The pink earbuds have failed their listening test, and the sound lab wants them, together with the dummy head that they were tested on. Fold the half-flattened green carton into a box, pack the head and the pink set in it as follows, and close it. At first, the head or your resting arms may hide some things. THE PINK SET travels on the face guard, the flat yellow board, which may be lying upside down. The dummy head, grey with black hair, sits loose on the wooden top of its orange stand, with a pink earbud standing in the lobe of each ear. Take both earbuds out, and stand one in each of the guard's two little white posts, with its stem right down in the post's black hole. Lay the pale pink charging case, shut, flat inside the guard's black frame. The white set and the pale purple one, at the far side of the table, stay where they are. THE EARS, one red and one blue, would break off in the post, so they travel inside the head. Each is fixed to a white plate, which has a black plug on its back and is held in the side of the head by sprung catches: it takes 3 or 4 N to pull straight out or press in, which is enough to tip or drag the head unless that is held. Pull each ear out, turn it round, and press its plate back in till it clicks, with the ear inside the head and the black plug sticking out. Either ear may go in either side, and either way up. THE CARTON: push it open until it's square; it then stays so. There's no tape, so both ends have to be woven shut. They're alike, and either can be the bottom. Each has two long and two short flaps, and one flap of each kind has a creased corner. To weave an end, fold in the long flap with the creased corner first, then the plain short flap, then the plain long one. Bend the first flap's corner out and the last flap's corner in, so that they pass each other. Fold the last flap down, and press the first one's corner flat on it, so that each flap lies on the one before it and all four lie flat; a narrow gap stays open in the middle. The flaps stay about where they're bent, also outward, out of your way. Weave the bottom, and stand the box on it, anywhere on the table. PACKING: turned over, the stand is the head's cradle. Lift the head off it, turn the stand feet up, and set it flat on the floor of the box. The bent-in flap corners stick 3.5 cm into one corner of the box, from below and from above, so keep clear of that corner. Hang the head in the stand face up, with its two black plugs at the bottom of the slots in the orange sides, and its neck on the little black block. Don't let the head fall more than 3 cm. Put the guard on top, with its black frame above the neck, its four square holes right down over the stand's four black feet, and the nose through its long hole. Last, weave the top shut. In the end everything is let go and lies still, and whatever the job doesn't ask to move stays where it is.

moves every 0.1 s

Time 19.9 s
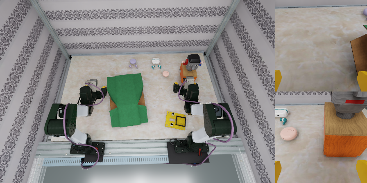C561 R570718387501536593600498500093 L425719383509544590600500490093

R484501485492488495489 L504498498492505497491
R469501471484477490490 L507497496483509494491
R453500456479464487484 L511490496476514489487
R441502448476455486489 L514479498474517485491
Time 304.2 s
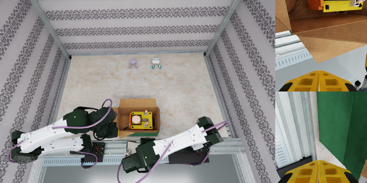C561 R508701284502590544502456590000 L469693295546589494589454494000

R501502506504499499500 L512518507502494500500
R500500503 L508509508503495499500
L505509506503496500500
L503515503502497502500
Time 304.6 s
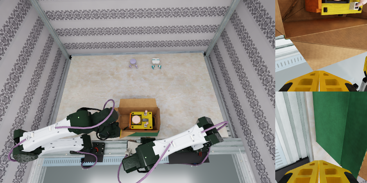C561 R508701285501588547501453588000 L471694295547588495588453497000

L504518500502497502500
L504519499502498502500
L506517499502498501500
L506516502502497501500
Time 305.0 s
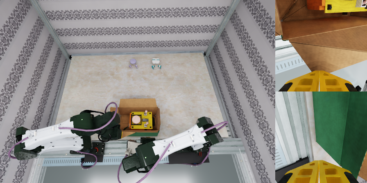C561 R508702285501588547501453588000 L472698294546589495589454496000

L507516504502497500500
L507516506502497500500
L508517508
L508517509
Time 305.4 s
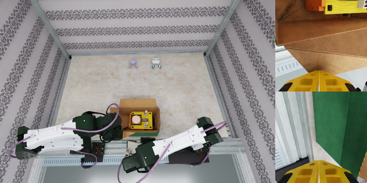C561 R508702285501588547501453588000 L474701294547588496588453497000

L508517510
L507514509
L504510507
L503507505
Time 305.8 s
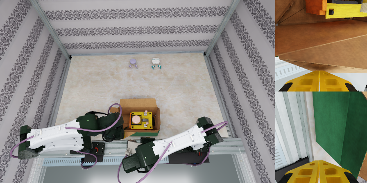C561 R508702285501588547501453588000 L475704295546589496589454498000

L502507504
L494495501502501501500
L486483497503502501500
L473479503511512502500
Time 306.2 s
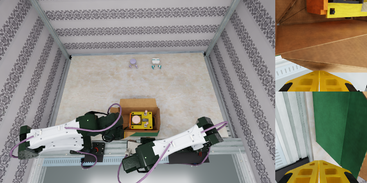C561 R508702285501588547501453588000 L474703295546589496589454497000

L462476509519521502500
L455480516526528505500
L450486518529532509500
L450488518530533512500
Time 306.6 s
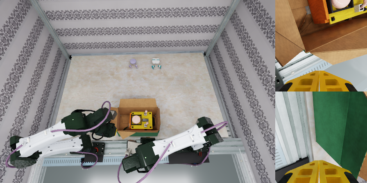C561 R508702285501588547501453588000 L463696301545589506585459468000

L449488517530534514500
L463491509522526512500
L476495502514519509500
L487497497507513506500
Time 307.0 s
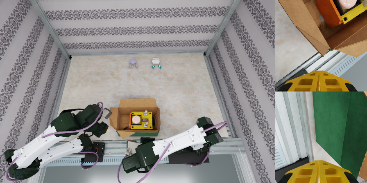C561 R508702285501588547501453588000 L454694304541590515579474444000

L492497498504507504500
L494496498503504503500
L494496499502502502500
L495496499
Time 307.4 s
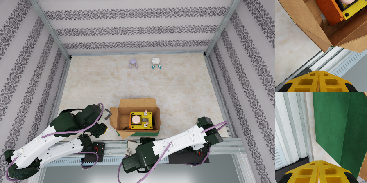C561 R508702285501588547501453588000 L453693304539591515577477440000

L497498499
L499498499
hold
hold
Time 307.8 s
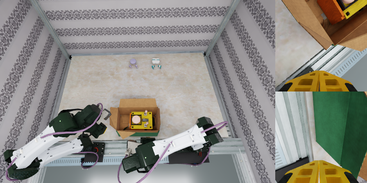C561 R508702285502588547501453588000 L452693304538591516577478440000

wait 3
L503504502500500498500
L505508504500501496500
L509512507500501496500
L514517509499502497500
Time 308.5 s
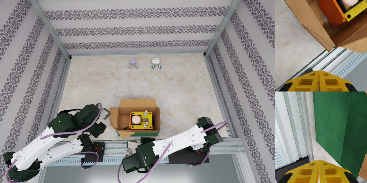C561 R509702285502588547501453588000 L452694305539590518577478440000

L514515505498503498500
L512511503498503498500
L514509505498502499500
L517509508497502499500
